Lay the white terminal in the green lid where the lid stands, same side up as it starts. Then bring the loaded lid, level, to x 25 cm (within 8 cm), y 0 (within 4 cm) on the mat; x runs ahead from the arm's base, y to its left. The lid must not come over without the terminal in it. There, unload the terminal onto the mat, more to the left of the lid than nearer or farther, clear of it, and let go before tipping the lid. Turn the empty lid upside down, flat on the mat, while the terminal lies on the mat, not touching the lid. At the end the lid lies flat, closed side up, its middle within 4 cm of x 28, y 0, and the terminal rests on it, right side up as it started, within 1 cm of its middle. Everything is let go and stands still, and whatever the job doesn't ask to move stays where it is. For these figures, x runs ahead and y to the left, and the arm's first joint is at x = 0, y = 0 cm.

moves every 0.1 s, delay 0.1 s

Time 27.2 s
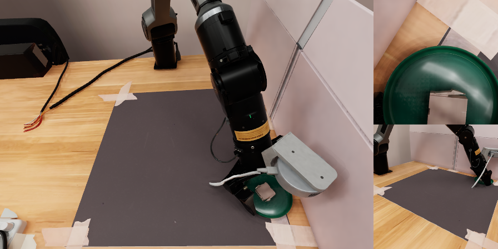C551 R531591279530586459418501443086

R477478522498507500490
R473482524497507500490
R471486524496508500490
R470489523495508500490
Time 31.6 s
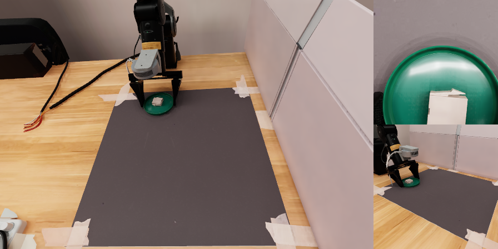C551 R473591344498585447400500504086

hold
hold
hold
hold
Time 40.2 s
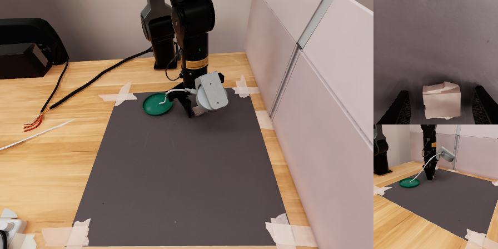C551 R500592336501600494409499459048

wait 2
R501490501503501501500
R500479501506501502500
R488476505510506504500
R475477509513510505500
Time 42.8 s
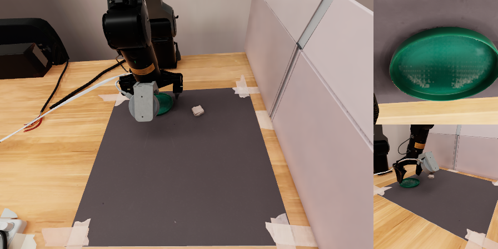C551 R473586346500595532400499502099

R499496500
R499496500
R499496499
R499497499
R500498499
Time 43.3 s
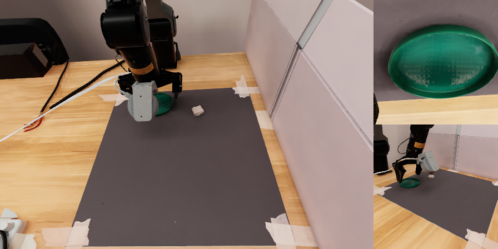C551 R473585346500594533400499503099

hold
hold
R499503498502501500500
R498506497504501500500
R498512497507501500500
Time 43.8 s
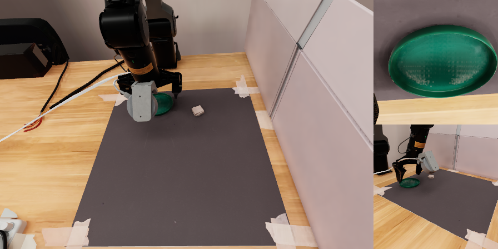C551 R473585345500594533400499503099

R498515498509501499500
R499515499509501499500
R499513500508500500500
R500509501506500500500
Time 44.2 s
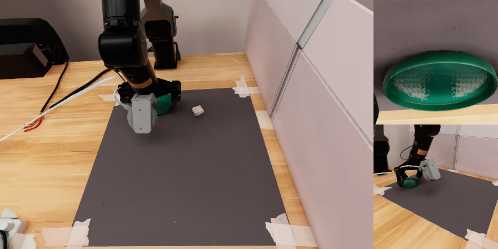C551 R472589344501591541400499504099

R500505502503500500500
R501502502
R501501502
R500501502501500500495
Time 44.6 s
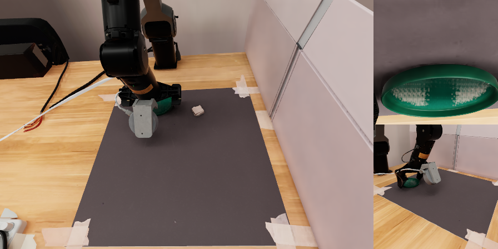C551 R472590344501590544400499504099

R500501502501500500495
R500501502501500500495
R500501502501500500495
R500501501501500500495
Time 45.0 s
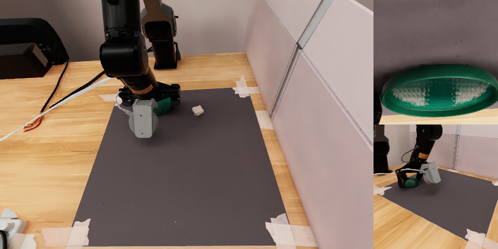C551 R472590344501590544400499504093

R500501501501500500495
R500501501501500500495
R500501500500500500495
R500500500500500500495
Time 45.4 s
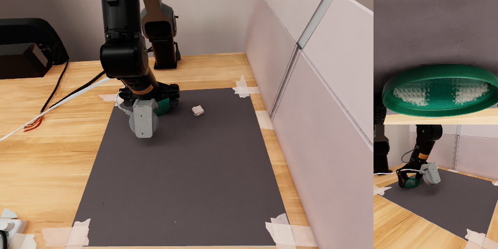C551 R472591345501589545400499504087

R500500500500500500495
R500501500500500500495
R500494498496500500508
R500487496492500500500
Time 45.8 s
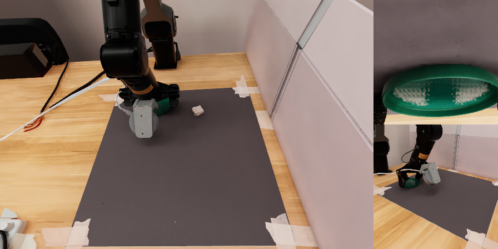C551 R472590345501589545400499504086

R500480492485500500500
R500477487479500501500
R499480483475500501500
R499483480473500501500
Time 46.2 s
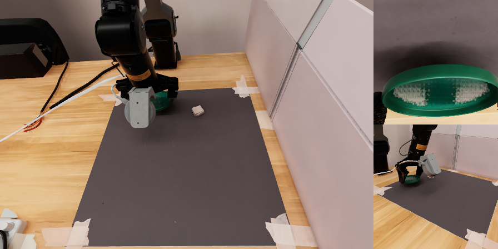C551 R472585343501595531400499504086

R500487478473499501500
R499489476473500501500
R500490475473500501500
R500490474472500501500
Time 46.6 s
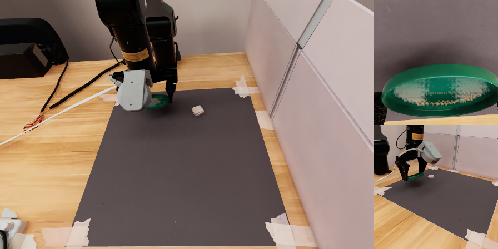C551 R472581337500600505400499504086

R500490472471500501500
R500490470471500501500
R500490468471500501500
R500490467471500501500
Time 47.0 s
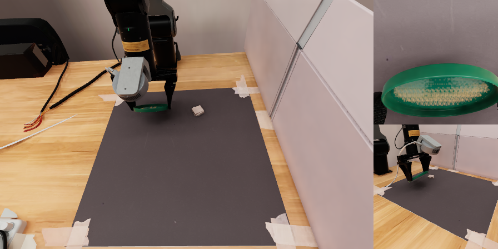C551 R472580330499597477400500504086

R500490466471499501500
R500490466471499501500
R499489465471499502500
R499489465471499502500
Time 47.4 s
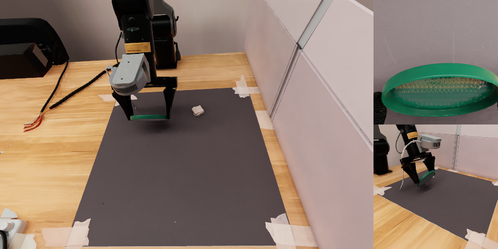C551 R472580321498588452400500505086

R500490466471499501500
R501492467471499501500
R500492468471500502500
R499491470472500502500
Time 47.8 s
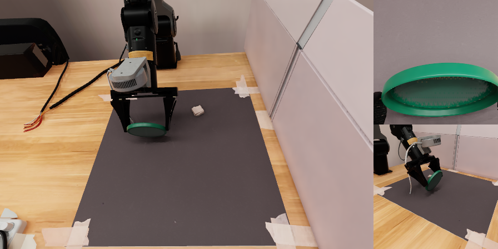C551 R472580311498571429400501504086

R499490477478500502500
R500489481481500501500
R501490483483499501500
R501491484484499501500
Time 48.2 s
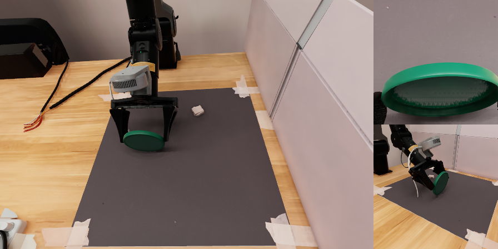C551 R471579305496555416400500504086

R501491486485499501500
R501493488487499500500
R501494490488499500500
R502495490489499500500
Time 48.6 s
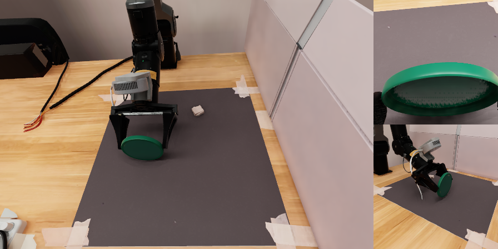C551 R471580301496544410400500504086

R502495492491499500500
R502494494493499500500
R502493496495499500500
R503493497496499500500
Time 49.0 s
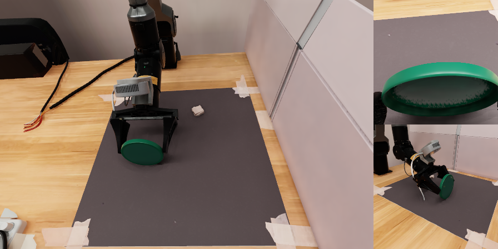C551 R471581299496539408400500504086

R503493497496499500500
R502493497497499500500
R502493498497499500500
R502494498
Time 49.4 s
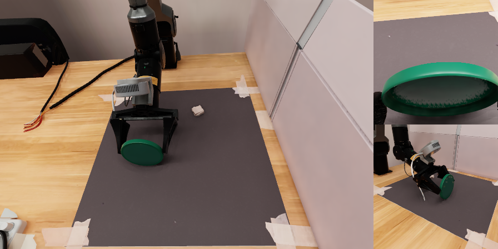C551 R471581299496538408400500504086

R502494498
R501495498
R501497499
R500497499
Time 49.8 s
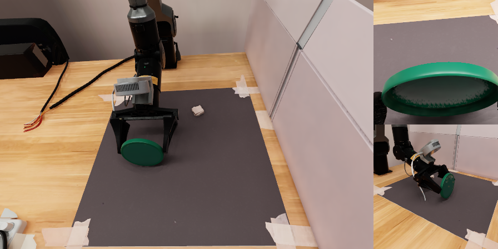C551 R471580299497537407400500504086

R500497499
hold
hold
hold
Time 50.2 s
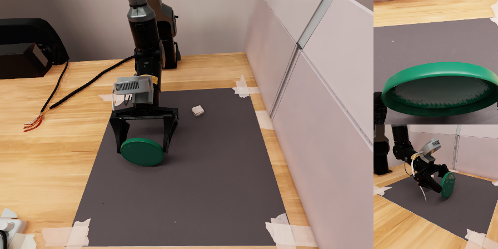C551 R471579298497536407400500503086

hold
R500507504
R500515507501500500500
R500517516504500500500
R501517525507500500500
R501516530508500500500
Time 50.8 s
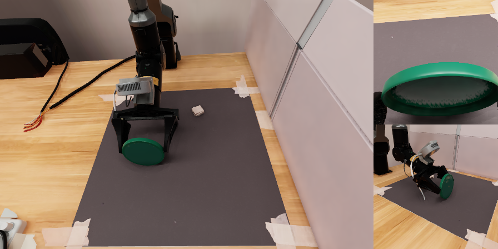C551 R471581300497536407400500503086

R501518533510500500500
R501521535512500500500
R501525536513500500500
R501527537514500500500
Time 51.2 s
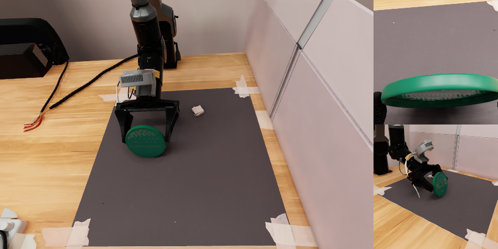C551 R471581307497538408400500503087

R501528536515501500500
R501526531514501499500
R500524529514501499500
R499522527514501500500
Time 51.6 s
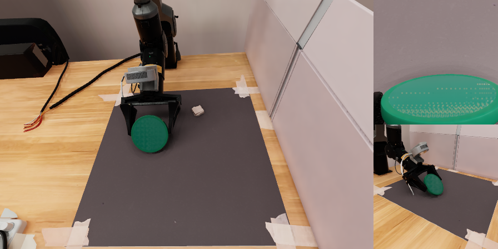C551 R472584314497544410400500503087

R499520524512501500500
R499518522511501500500
R499517521515501500500
R499516521519501500500
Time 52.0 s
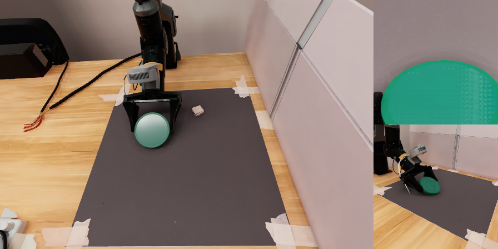C551 R472587318498550413400500503087

R499515519518501500500
R498515518517501500500
R498513515516500500500
R498512513513500500500
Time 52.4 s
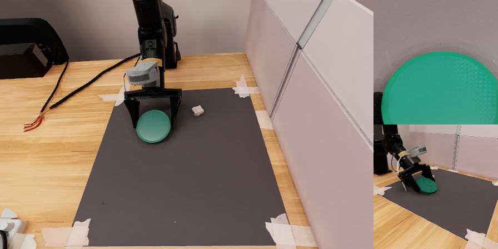C551 R473588322498561421400501503087

R498511511510501500500
R499511510507501500500
R499511510506501500500
R499511510506500500500
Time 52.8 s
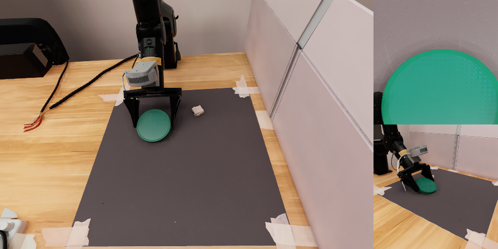C551 R473588322498565424400501503087

R498511510506501500500
R499510509506500500500
R499509508504500500500
R499506506503500500500
